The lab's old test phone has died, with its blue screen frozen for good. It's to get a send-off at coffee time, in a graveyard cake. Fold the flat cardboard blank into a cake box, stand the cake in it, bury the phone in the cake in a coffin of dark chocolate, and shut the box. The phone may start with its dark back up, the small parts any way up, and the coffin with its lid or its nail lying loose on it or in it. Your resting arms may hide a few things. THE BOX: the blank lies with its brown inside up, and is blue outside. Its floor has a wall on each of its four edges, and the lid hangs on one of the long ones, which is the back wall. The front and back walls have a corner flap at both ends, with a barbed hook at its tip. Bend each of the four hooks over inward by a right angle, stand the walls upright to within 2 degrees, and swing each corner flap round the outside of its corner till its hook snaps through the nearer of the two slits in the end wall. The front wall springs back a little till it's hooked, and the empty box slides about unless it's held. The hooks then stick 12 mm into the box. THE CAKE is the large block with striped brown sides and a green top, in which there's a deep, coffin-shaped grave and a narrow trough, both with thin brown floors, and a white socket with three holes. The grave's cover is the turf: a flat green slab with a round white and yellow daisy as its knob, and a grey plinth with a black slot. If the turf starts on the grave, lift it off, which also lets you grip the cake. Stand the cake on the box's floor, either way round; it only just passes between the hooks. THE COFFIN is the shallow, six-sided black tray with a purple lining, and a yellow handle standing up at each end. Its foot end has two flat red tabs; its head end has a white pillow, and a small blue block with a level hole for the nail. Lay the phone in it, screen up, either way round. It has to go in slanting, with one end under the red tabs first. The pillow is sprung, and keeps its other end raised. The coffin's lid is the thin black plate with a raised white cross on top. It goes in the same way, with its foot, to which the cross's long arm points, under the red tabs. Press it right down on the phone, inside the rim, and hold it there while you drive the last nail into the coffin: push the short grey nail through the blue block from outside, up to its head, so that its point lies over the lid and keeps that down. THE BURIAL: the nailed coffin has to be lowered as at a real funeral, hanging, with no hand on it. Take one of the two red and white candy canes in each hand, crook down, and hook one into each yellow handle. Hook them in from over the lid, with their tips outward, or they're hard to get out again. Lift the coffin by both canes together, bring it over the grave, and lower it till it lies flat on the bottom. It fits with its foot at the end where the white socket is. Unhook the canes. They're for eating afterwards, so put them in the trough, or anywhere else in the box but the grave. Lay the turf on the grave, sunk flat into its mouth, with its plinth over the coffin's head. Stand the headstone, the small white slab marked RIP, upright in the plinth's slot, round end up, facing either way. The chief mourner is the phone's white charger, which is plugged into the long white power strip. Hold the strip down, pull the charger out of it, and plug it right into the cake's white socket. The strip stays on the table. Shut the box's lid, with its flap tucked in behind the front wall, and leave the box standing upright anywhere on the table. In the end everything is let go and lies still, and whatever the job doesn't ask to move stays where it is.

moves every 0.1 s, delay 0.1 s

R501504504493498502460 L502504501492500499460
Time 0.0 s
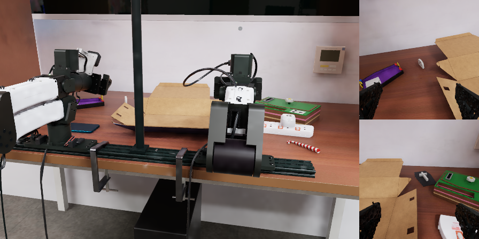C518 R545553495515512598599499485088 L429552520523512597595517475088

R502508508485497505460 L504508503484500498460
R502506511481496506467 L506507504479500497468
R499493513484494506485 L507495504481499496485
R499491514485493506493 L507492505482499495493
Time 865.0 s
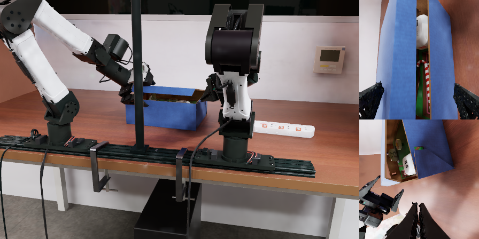C518 R518562489440553559538585462000 L476565512572560535477569431085

R496491501502497502500 L500504498
R496491501502498502500 L501496503498500501460
R497491501502498501500 L502487508498500501460
R497491501502498501500 L504481512499500500480
R497491501502498502500 L506478515
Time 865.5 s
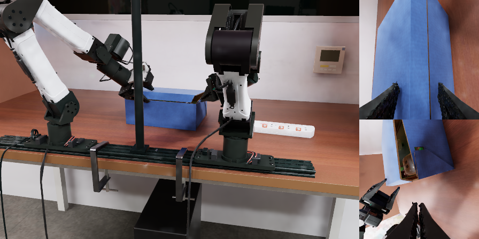C518 R518562489439553559537585462000 L476565512570564533475565428045

R497491502502498501500 L506481513503501497500
R497491502502498501500 L506482512504501497500
R497491502503498501500 L505482511505500497500
R497491502503498501500 L505482511505500497500
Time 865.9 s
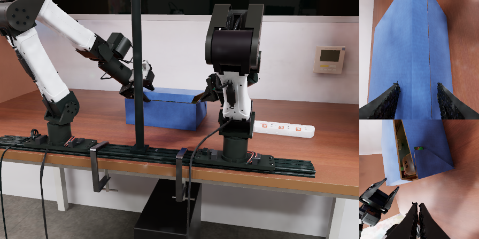C518 R518562489439553559537585462000 L476566512570565531474563427044

R497491501502498501500 L504482511505500497500
R497491501502498502500 L504482511506500497500
R497491502502498501500 L504482511506500497500
R497491502502498501500 L504482511506500497500
R497491502503498501500 L504482511505500497500
R497491502503498501500 L504482511505500497500
R497491502502498501500 L504482511505500497500
R497492501502498502500 L504482511505500497500
R497491502503498501500 L504482511505500497500
R497491502503498501500 L504482511505500497500
R497491502502498502500 L504482510505500497500
R497492501502498502500 L504485508505500497500
R497491502503498501500 L503489505504500498500
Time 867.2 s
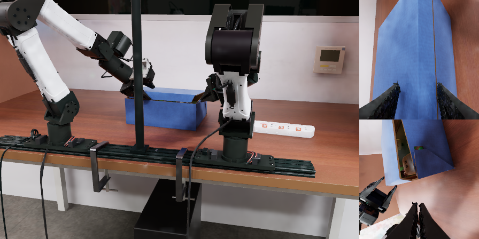C518 R518562489439553559537585462000 L476564513570564532475564427044

R497491502503498501500 L503489505504500498500
R497491502502498501500 L503489505504500498500
R497492501502498502500 L503489505504500498500
R497491502502498501500 L503489505504500498500
R497491502503498501500 L503489505504500498500
R497491502503498501500 L503489505504500498500
R497491502502498501500 L503489505504500498500
R497492501502498502500 L502491505503500499500
R497491502502498501500 L501493503
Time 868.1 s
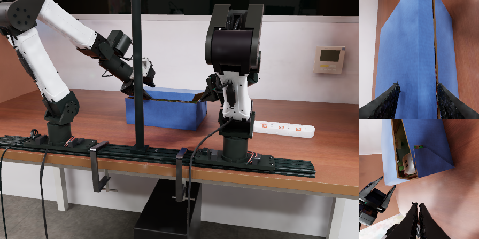C518 R518562489439553559537585462000 L477563514571563533475565428044

R497491502503498501500 L500496502
R497491502503498501500
R497491501502498501500
R497491501502498502500
R497491502502498501500 L501500502
R497491502502498501500 L504501504
R497491502503498501500 L504502504
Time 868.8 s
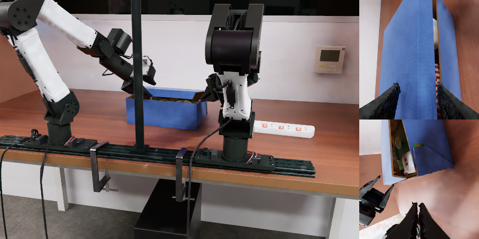C518 R518562489439553559537585462000 L477561515571562533476566429044

R497491502503498501500 L505505504
R497491502502498501500 L505507504
R497491502502498502500 L503507503
R497491502503498501500 L502507501
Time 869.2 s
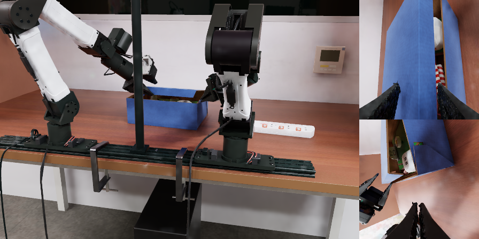C518 R518562489439553559537585462000 L479561516572561534476568430044

R497491502503498501500 L501506500
R497491502503498501500 L501506499
R497491502502498501500 L501506499
R497492502502498502500 L501506500
R497491502502498501500 L501506499
R497491502503498501500 L501506499
R497491502503498501500 L501506499
R497491502503498501500 L501506499
R497491502502498501500 L501506499
R497491502502498502500 L500506499
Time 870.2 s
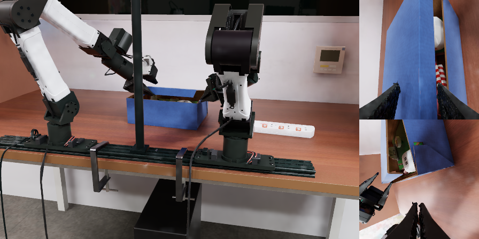C518 R518562489439553559537585462000 L479561517571561535476568430044

R497492502502498501500 L500505499
R497492501502498501500 L499505499
R497492501502498501500 L499504498
R498492502502498501500 L499504498
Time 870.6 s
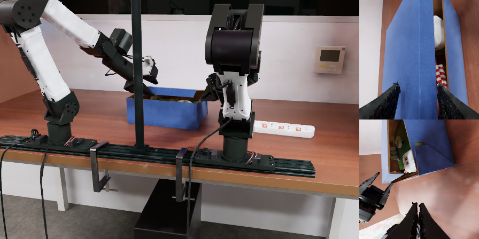C518 R518562489439553559537585463000 L479561517571561535476568430044

R498492501502498501500 L499504498
R497492501502498501500 L499504498
R497493501502498501500 L499504498
R497493501502498501500 L499504498
R497493501502498501500 L499504498
R497493501502498501500 L499504498
R497493501502498501500 L499503498
R497493501502498501500 L499503498
R498494501 L499503498
R498496500 L499503498
R499498500 L499503498
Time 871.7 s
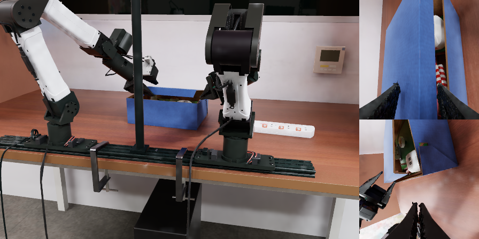C518 R517561490439552560537586464000 L479561517571561535476567430044

L499503498
L499503498
L500502499499501500480
L500501500499501500480
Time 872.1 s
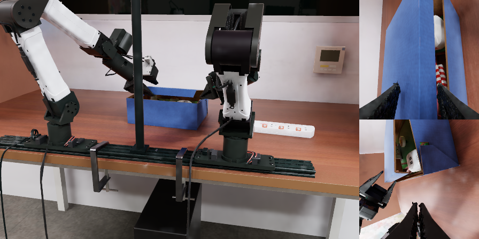C518 R517560490438551560537586464000 L479561517571561535477568430036

L500501499499501500489
L498506496
L498506496497501501500
L498506496497501501500
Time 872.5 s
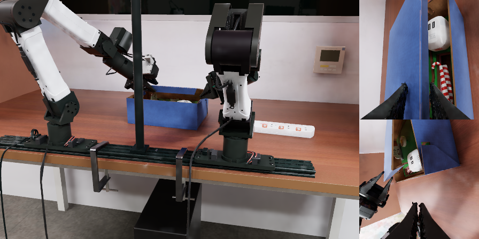C518 R517560490438551560537586465000 L480560518571560536477569431026

L499506496497501501500
L499506496497501501500
L498506496
L498506496497501501500
L498506496
L498506496
L498506496
L499506496497501501500
L499506496
L499506496
L499506496
L499503497498501501534
L499499499498501501534
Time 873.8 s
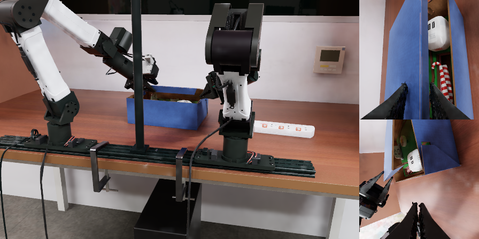C518 R517560490438551560537586465000 L479561518571561536477568431034

L500495502500501500517
L502492504
L502491504502501498500
L501493504
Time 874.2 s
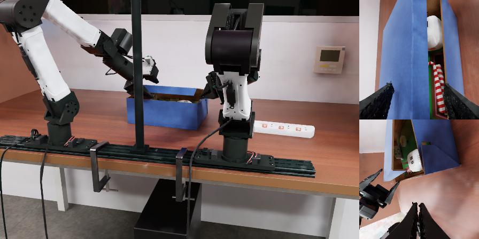C518 R517560490438551560537586465000 L479562517570563533475565428060

L501492504
L500493504
L500492505
L500492505
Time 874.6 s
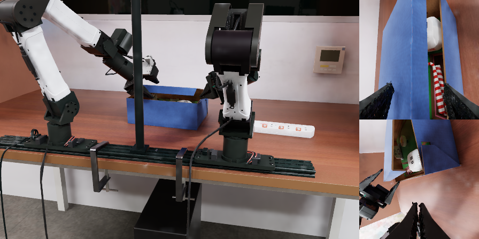C518 R517560490438551560537586465000 L479562517571563532475565428060

L500492505
L501493504503500499500
L501493504
L500493504
L500493504
L500493504
L500493504
L500496500503499499525
L499500496503498499525
L498503491502497499512
L496509487501496500500
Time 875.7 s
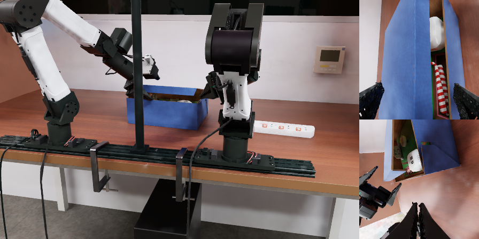C518 R517560490438551560537586465000 L479561517571561534476567429084

L495515484499496501500
L495517486499495501500
L494518488500496500500
L494519490500497500500
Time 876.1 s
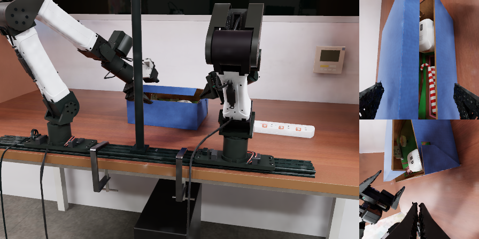C518 R517560490438551560537586465000 L479564513571561536478567429085

L494520490
L495521490
L494524489497498502500
L494526488496499503500
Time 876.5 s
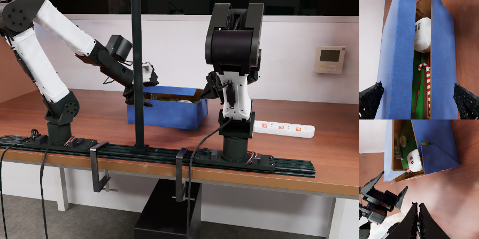C518 R517560490438551560537586465000 L479565513572558539481570431085

L493529487495499504500
L493532486495499504500
L493531486494499505500
L492533485493499506500
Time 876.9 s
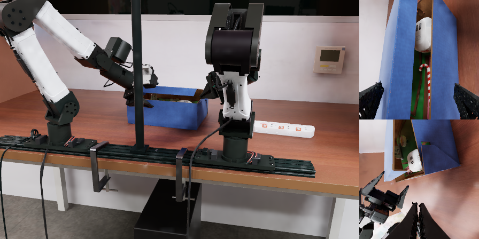C518 R517560490438551560537586465000 L479566513573555541483572433085

L492534485493500505500
L492534485493500505500
L492535485492500505500
L492534485492500505500
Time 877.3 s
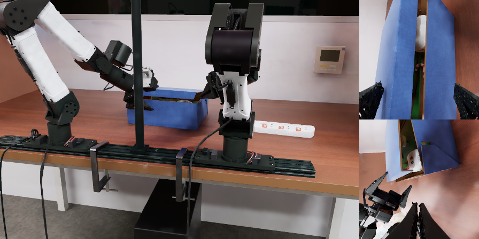C518 R517560490438551560537586465000 L479569512572555541482573433085

L491533485492500505500
L492529485493500505500
L492527486493499505500
L492527486493499505500
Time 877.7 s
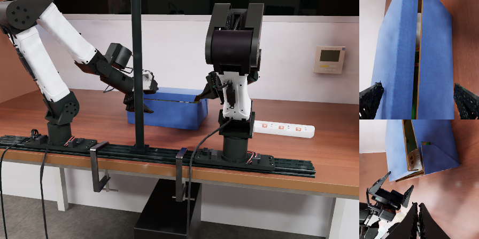C518 R517560490438551560537586465000 L479570512572556541482572433085

L492526486493499505500
L492526486493500505500
L492526486493500505500
L492526486493500505500
L492526486493500505500
L492526486493500505500
